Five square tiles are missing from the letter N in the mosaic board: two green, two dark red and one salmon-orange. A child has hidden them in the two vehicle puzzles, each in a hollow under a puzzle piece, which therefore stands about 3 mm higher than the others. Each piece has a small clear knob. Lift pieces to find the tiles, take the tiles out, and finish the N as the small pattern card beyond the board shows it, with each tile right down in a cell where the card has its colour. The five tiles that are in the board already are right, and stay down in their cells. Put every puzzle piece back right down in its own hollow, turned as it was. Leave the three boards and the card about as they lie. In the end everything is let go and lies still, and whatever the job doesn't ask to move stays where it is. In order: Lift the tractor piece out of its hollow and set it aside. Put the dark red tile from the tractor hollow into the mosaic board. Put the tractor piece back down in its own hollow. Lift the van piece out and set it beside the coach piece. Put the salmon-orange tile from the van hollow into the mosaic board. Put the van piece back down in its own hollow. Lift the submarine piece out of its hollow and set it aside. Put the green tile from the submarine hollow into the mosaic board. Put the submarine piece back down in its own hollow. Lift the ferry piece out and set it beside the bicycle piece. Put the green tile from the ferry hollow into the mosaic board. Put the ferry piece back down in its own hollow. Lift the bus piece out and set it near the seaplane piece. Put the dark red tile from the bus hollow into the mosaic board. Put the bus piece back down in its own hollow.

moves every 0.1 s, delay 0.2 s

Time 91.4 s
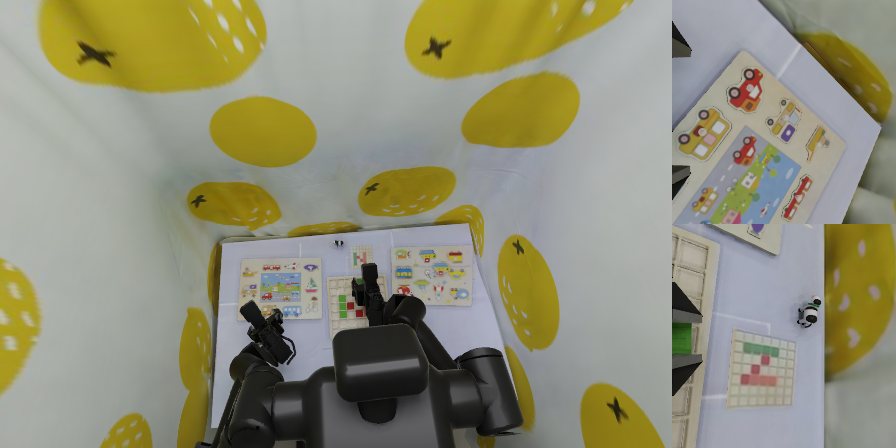C565 R510799329483577562598511514023e579757239 L430792299465582545579500561079e422736195

R479496460491504500500e492500491
R482497461491503500500e492500492
R484495465491502500500e492500493
R488496468492502499500e493500494
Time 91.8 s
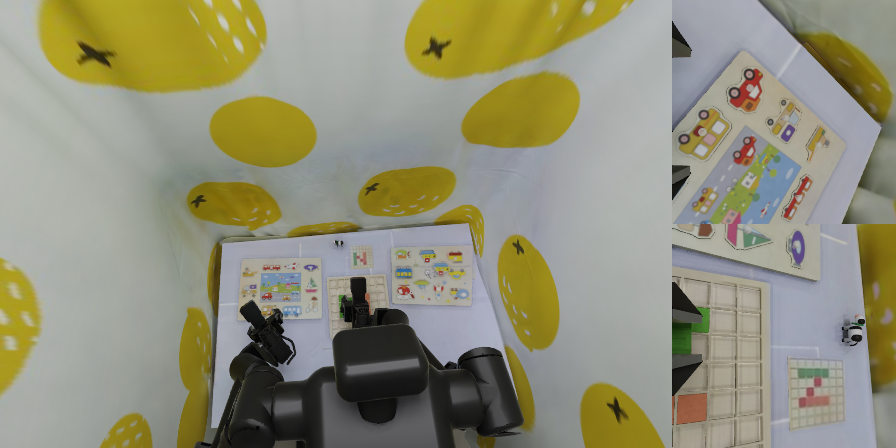C565 R501797311487585551599512506023e575757235 L430792299465582545579500561079e422736195

R490496473493502499500e494500495
R493497477494501499500e496500496
R495497483496500499500e497500497
R497498490e498500498
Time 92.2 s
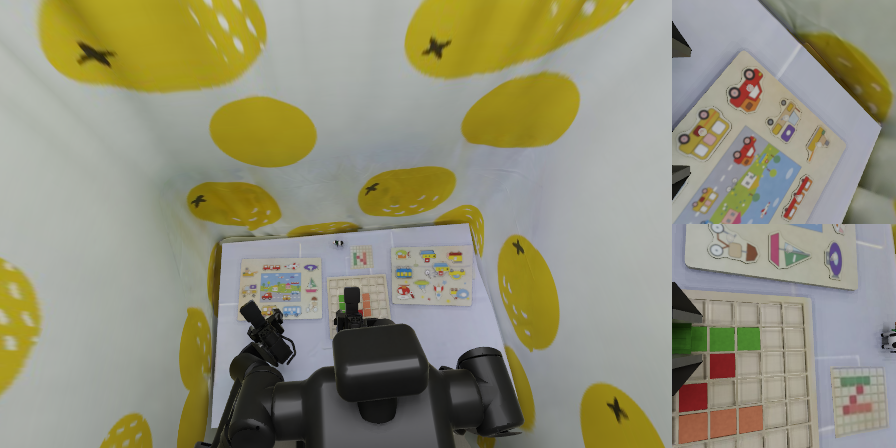C565 R498796301490589543599510503023e574757234 L430792299465582545579500561079e422736195

R498498495e498500499
R499499498
hold
hold
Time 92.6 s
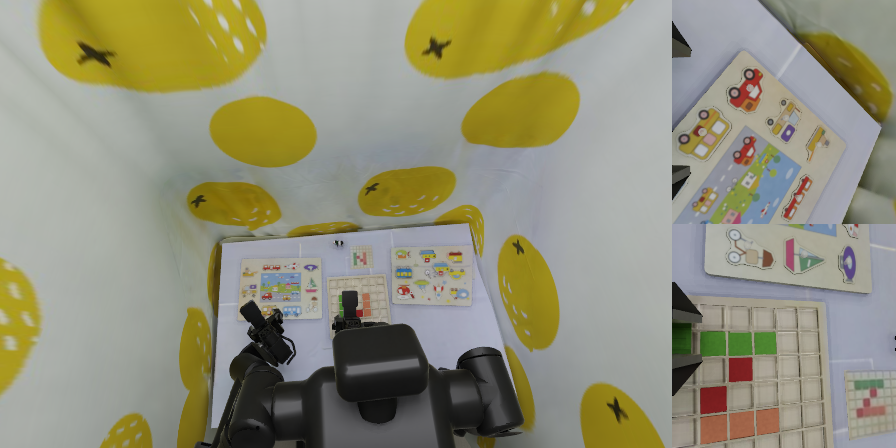C565 R498796299490590542599510503023e573757233 L430792299465582545579500561079e422736195

hold
R500506500
R500514500
R500522499
R501526499
R501522499
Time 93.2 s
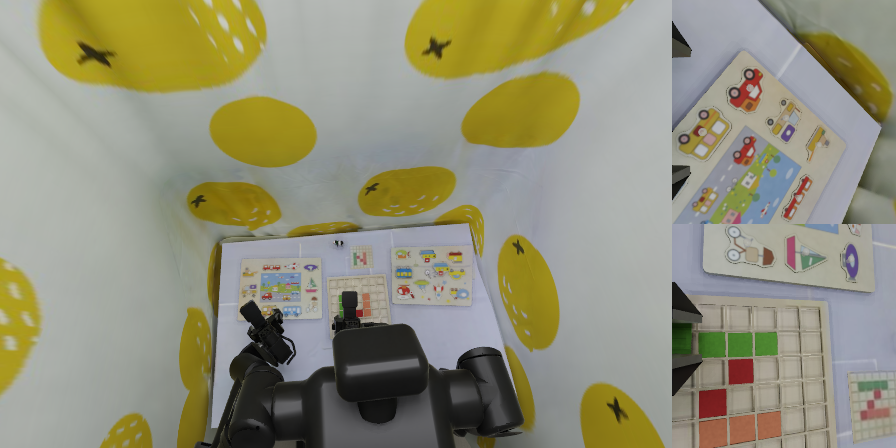C565 R497800299490590542599510502023e574757233 L430792299465582545579500561079e422736195

R501516499
R501508500e506501508
R503503501e508501510
R503500503
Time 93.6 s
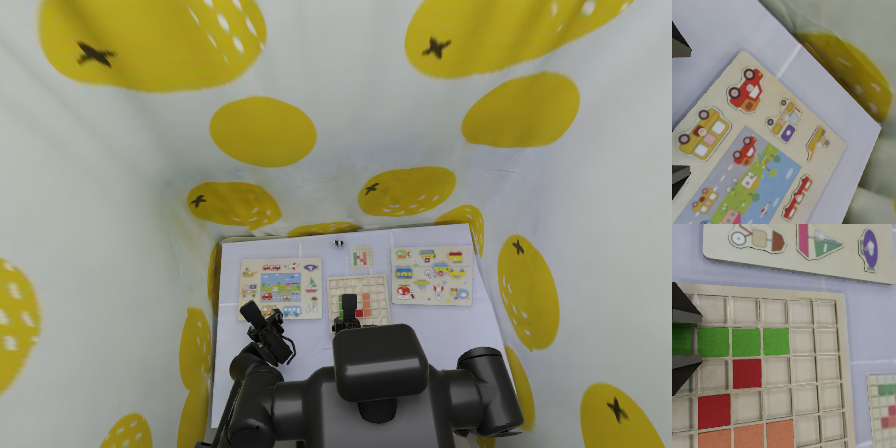C565 R497807299490590542599510502024e575757233 L430792299465582545579500561079e422736195

R502500503
R502500502
R502500501
hold
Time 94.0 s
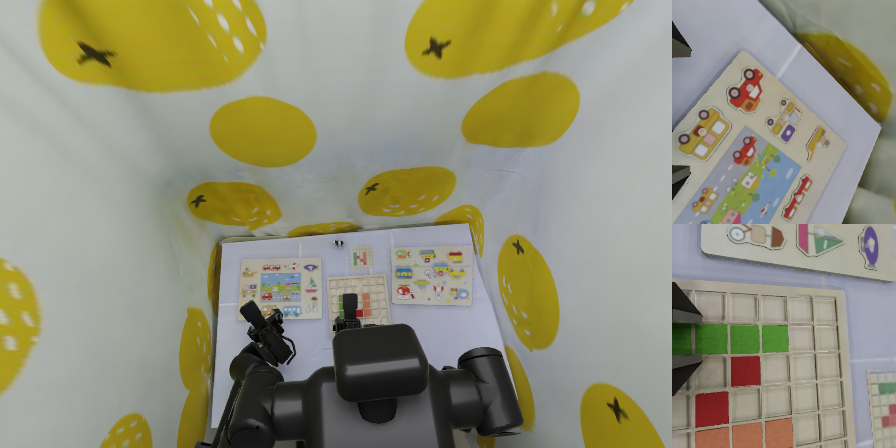C565 R498807300490590542599510503024e577757235 L430792299465582545579500561079e422736195

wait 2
R501500501499500500514
R500500501499500500512
R500499502500501500510
hold
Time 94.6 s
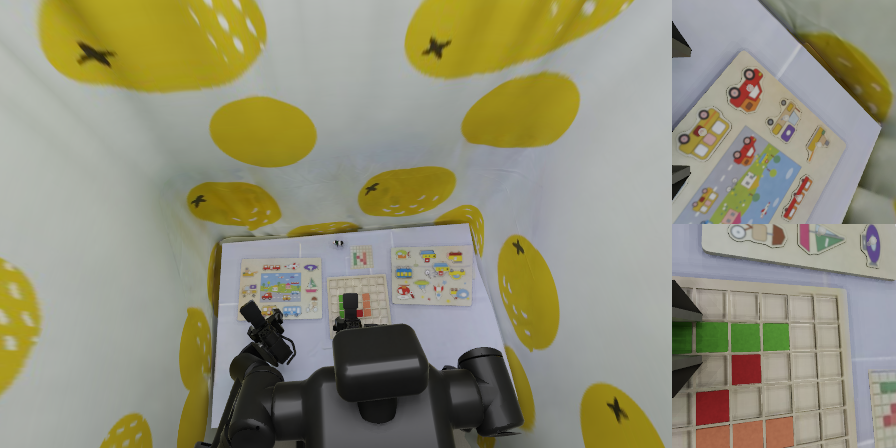C565 R498807300490591541599510503034e577757236 L430792299465582545579500561079e422736195

R500494500500500500513
R500488500500500500512
R499484500500500500521e502500506
R499484501500500500515e501501506
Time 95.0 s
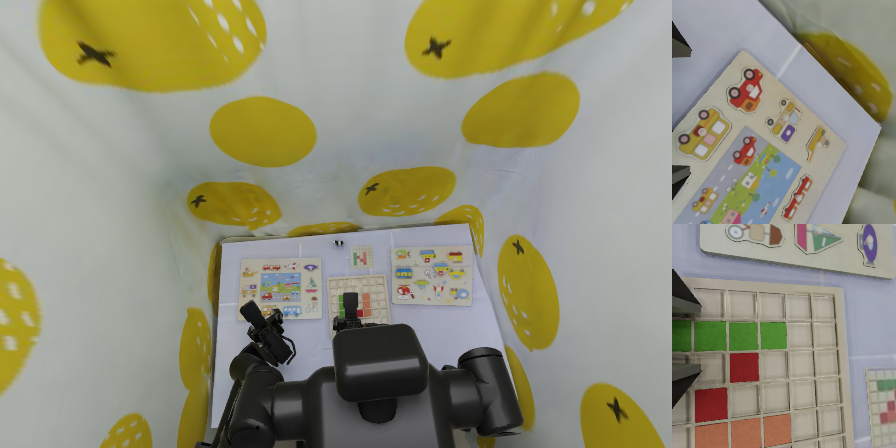C565 R499805300490591541600510502044e577757236 L430792299465582545579500561079e422736195

R499490501501500500510
R498496500
hold
hold
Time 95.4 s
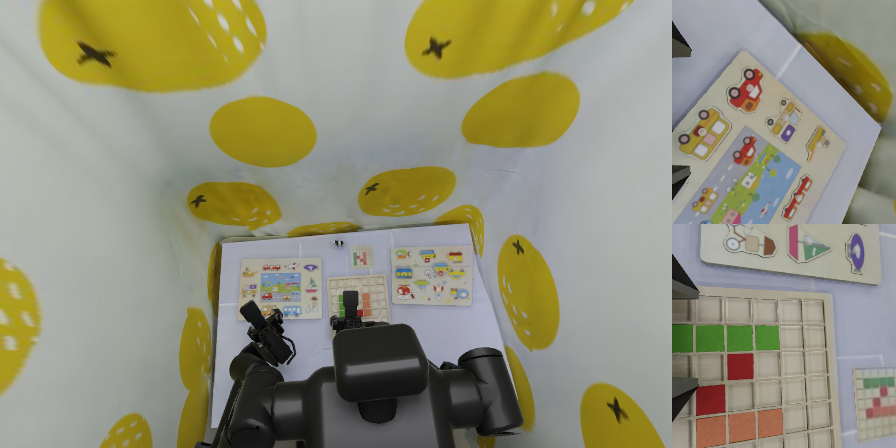C565 R499801300491590542600509502059e577757237 L430792299465582545579500561079e422736195

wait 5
R506501503
R511501505500502500500
R526500512501506499500
R535499517502508499500
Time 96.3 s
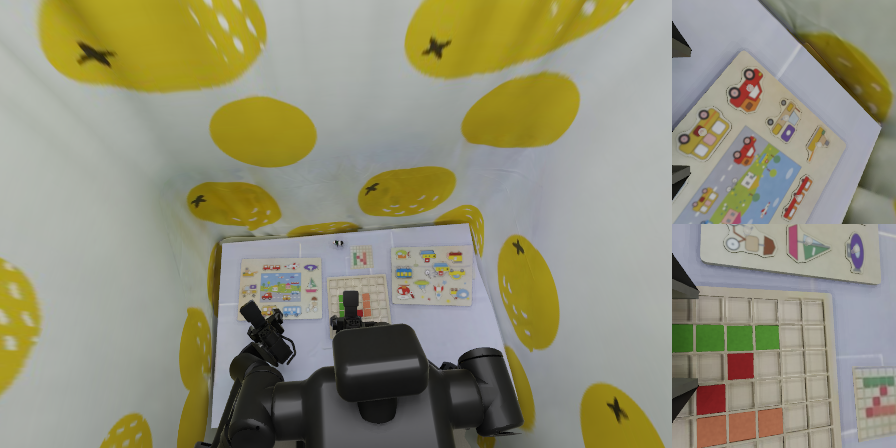C565 R500801301491590542600509501059e579757237 L430792299465582545579500561079e422736195

R549500524502511497500
R557499527502513497500
R562499529503514497500
R562499529503514497500
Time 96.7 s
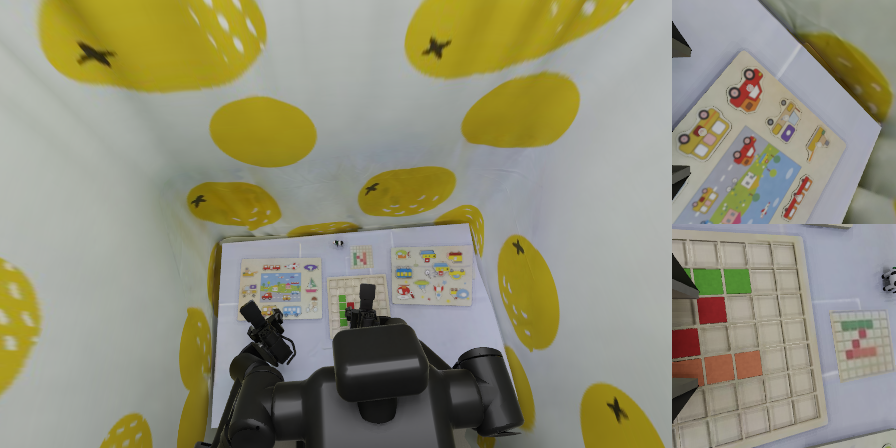C565 R518801309500590545599506487059e586755236 L430792299465582545579500561079e422736195

R562500528503514497500
R562499529503514497500e512495493
R562499528503514497500e508496494
R562499528503515497500
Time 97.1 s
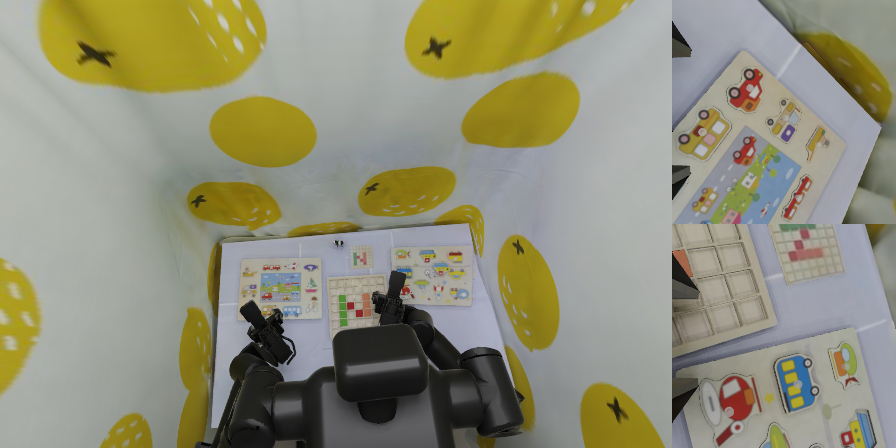C565 R542800321513587547595503468059e594753235 L430792299465582545579500561079e422736195

R563500528503515497500
R562500529503514497500
R562499529503514496500
R561498529503514497500e502500511
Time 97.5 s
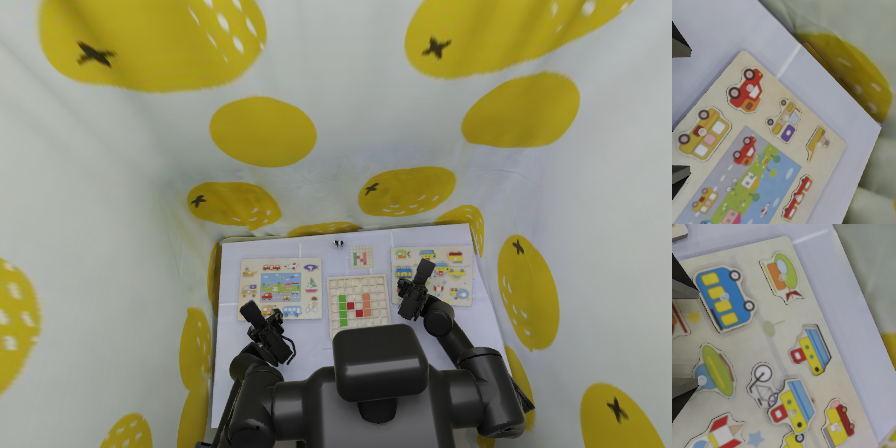C565 R566801332526585546586501450059e597751236 L430792299465582545579500561079e422736195

R553498526502512498500e499502511
R545498522502510498500
R530498516502507499500
R520498510501505499500
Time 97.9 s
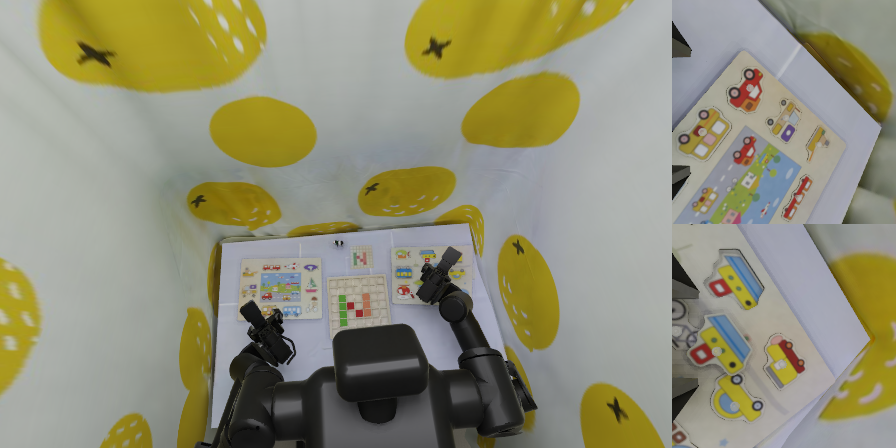C565 R587801342537582543577499436059e599751239 L430792299465582545579500561079e422736195

R509498506
R503499503
hold
hold
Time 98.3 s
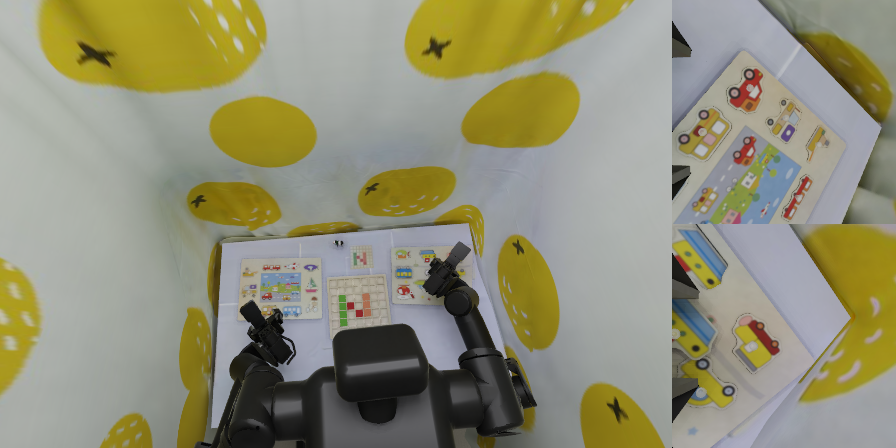C565 R592800344540581542574499433059e599751241 L430792299465582545579500561079e422736195

hold
R500505502501500500474
R498511503501500500473
R497514501500499501469
R498513501500499501483
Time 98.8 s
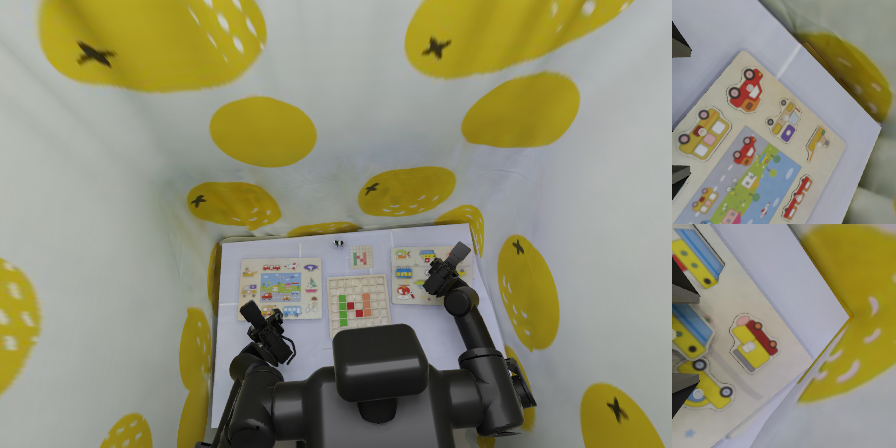C565 R592802345540581543574499432038e599751241 L430792299465582545579500561079e422736195

R500508501500500500485
R499504500499500500491
R499500501500500500484
R500500500500500500488e495502499
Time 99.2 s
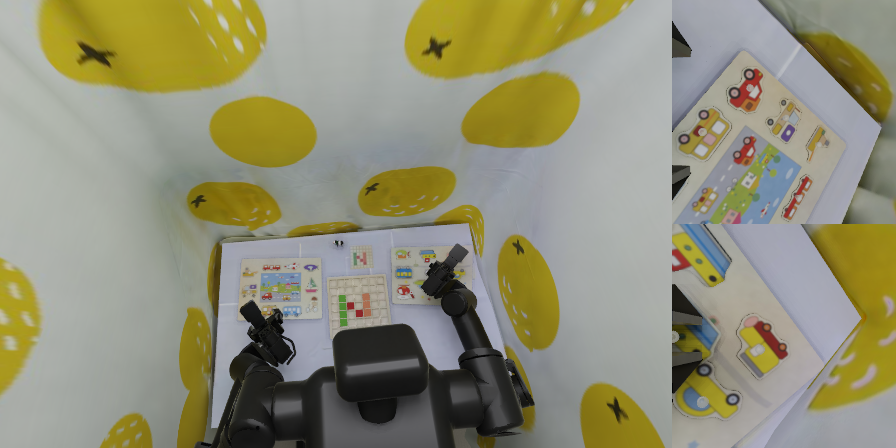C565 R591806345539581543574500433017e598752241 L430792299465582545579500561079e422736195

R500500500500500500493e495502498
hold
hold
hold
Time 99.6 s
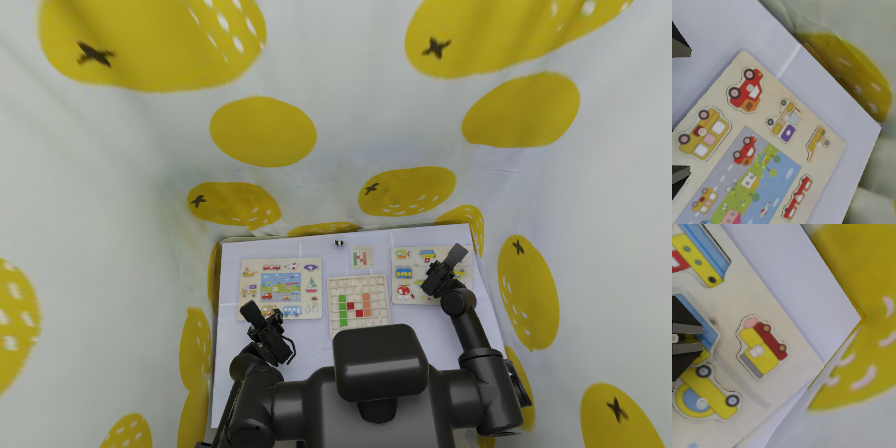C565 R591806345539581543574500432007e597752241 L430792299465582545579500561079e422736195

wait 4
R499495500500500500495
R499489500500500500495
R497482504500500500495
R496479507500500500505
R490484516
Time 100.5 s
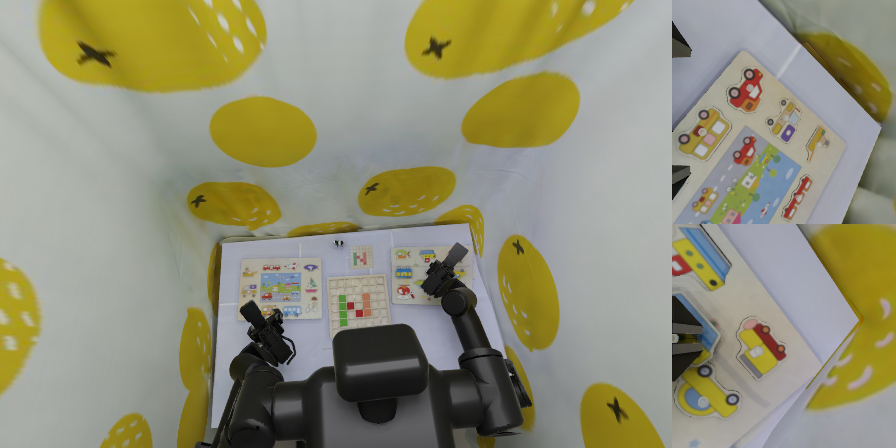C565 R591803344539582542574499433007e596752243 L430792299465582545579500561079e422736195

R485492522
R479498526501499500500
R478499527
R483505521500499500500
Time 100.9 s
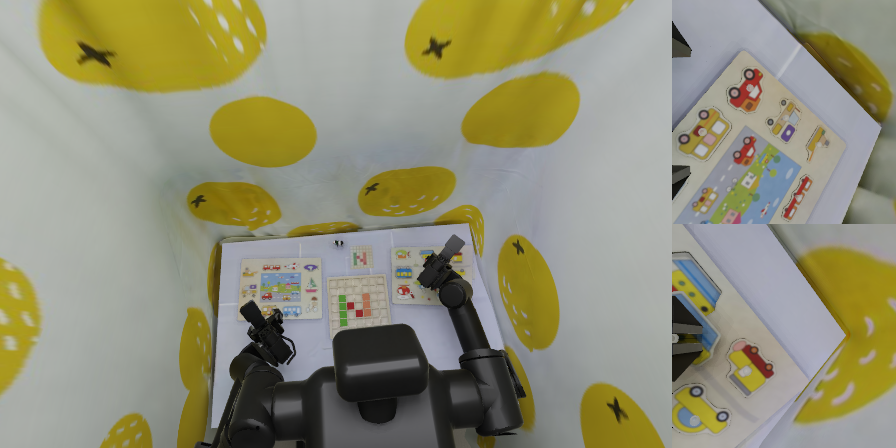C565 R585799352539581543574500433007e593753249 L430792299465582545579500561079e422736195

R488511514
R495515507
R497514503
R500508501
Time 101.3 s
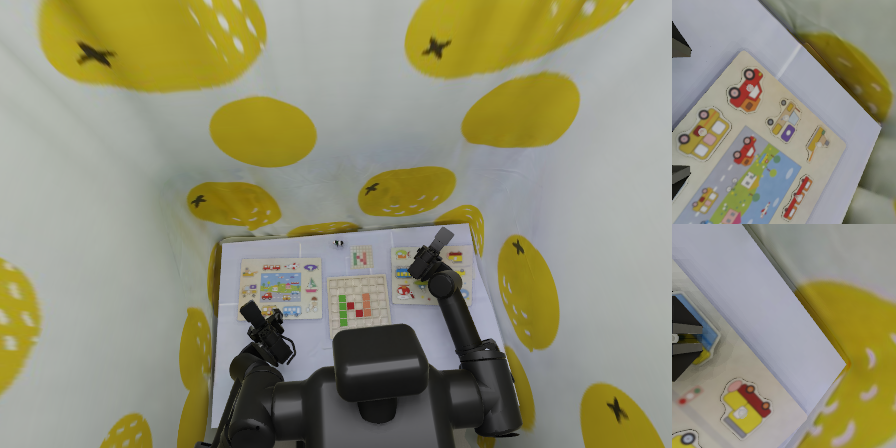C565 R580803358539582543575500434007e589754254 L430792299465582545579500561079e422736195

R499502501
hold
hold
R499501500
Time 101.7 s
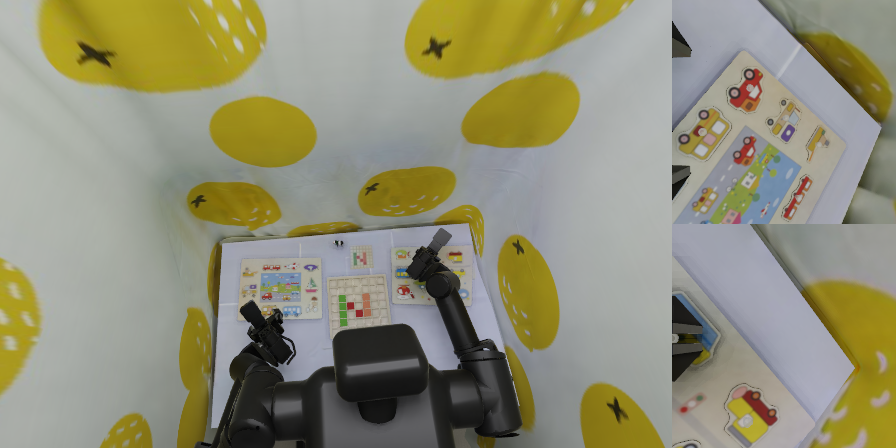C565 R580805358539582543575500434007e589755255 L430792299465582545579500561079e422736195

R499502499500499500500
R499503499
R500504499
R501504500
R501503500
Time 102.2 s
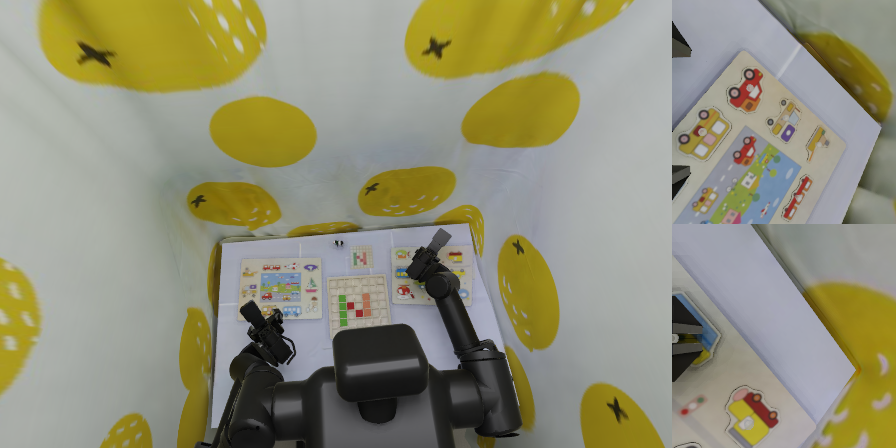C565 R580806358538582543575500434007e589755255 L430792299465582545579500561079e422736195

R501502501
R500503501
hold
hold
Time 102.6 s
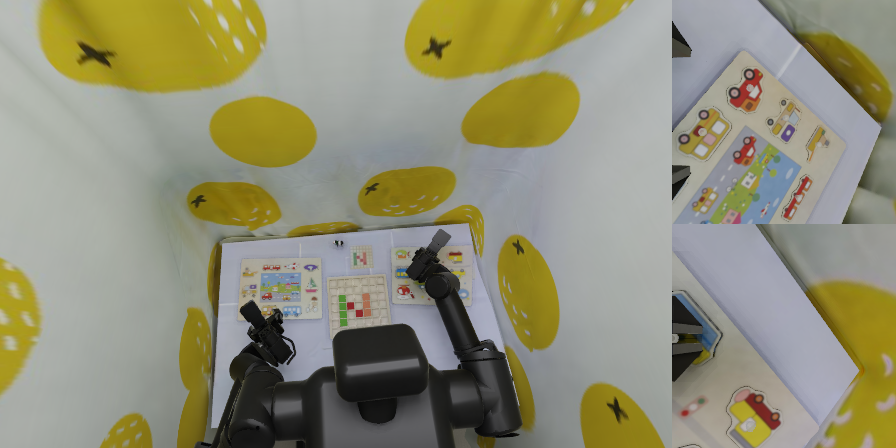C565 R580807358538582543575500434007e589755255 L430792299465582545579500561079e422736195

hold
hold
R500500500500500500515
R500500500500500500515
R500499500500500500512
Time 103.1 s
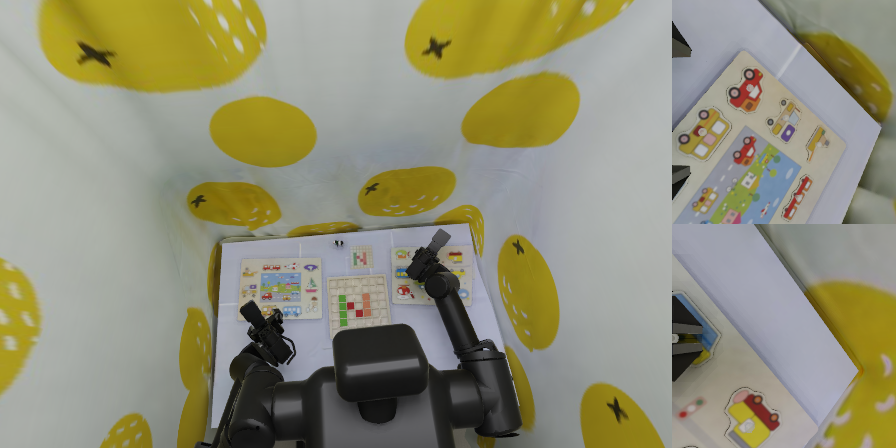C565 R580807358538582543575499434013e589755255 L430792299465582545579500561079e422736195

hold
R500492500500500500520
R500486500500500500520
R501482501501500500533
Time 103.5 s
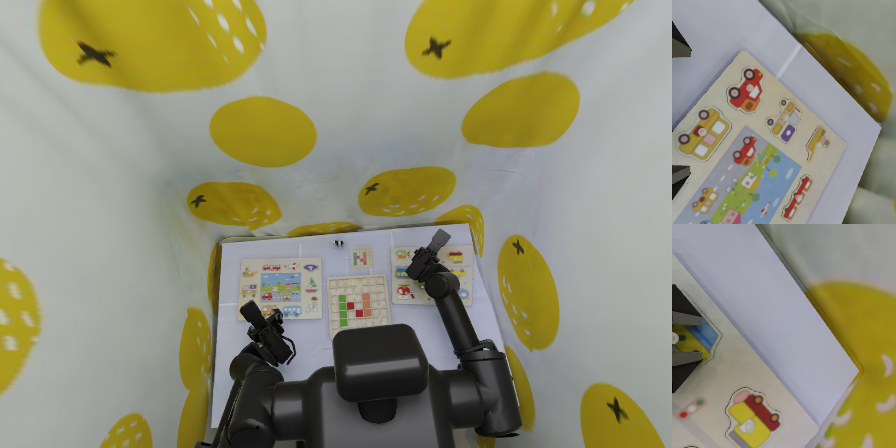C565 R580806358538582543575499434026e589754255 L430792299465582545579500561079e422736195

R502482501501500500523
R502488501501500500515
R503495501
R503499500
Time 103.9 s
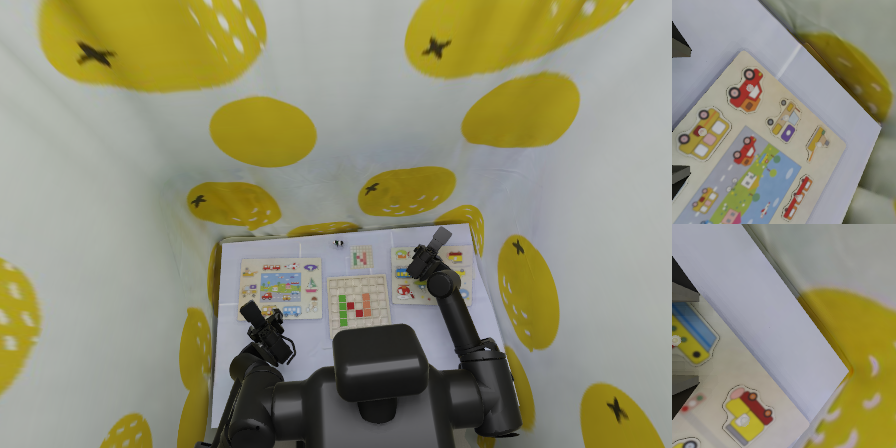C565 R579801358538582544576500435058e589754255 L430792299465582545579500561079e422736195

R502499500
R502499500
R502499500
R502499500
R502499500
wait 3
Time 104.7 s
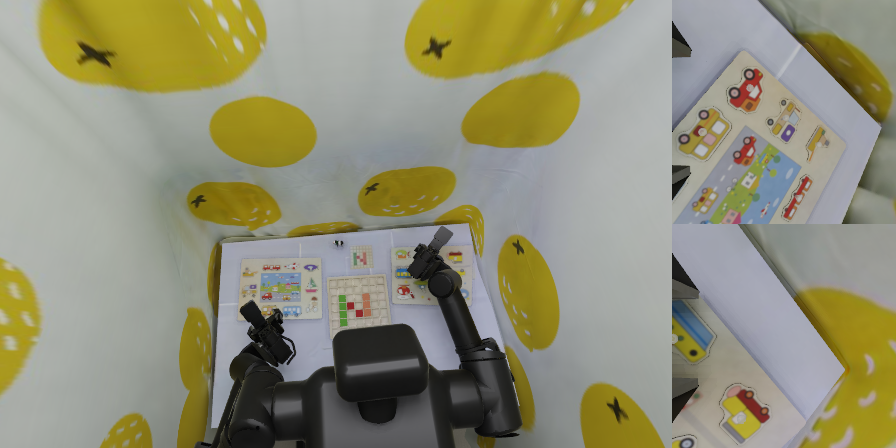C565 R580800358538581544576500435059e590754255 L430792299465582545579500561079e422736195

hold
R497499500500498500500e500500500
R489497501502490499500e500500496
R478495501504481499500e502501490
R470496496503475499500e503500486
R464497488502471498500e503500483
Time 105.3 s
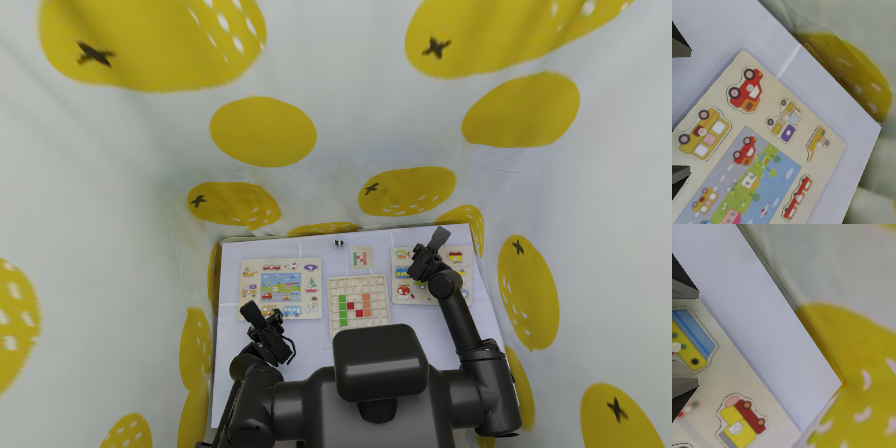C565 R575799358532580551584501446059e590754253 L430792299465582545579500561079e422736195

R463499480501470498500e504500481
R465502472498471499500e504499481
R472504469496475499500e504499483
R480504472496481499500e503499486
